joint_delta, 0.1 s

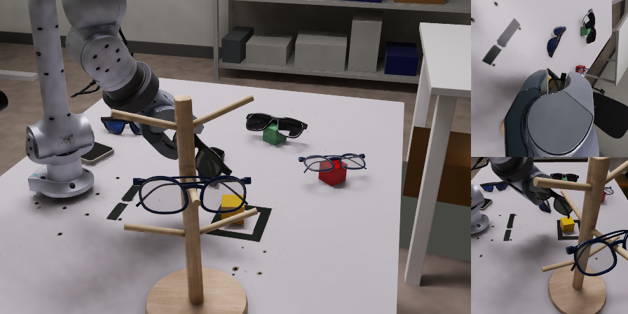R joints -41 92 -65 70 35 -88, 245 -23 157, 28 50 -82, 62 55 55, 44. Camera 547 -857 594, -20 86 -48, 97 23 0

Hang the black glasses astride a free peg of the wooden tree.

R377500494514538458489
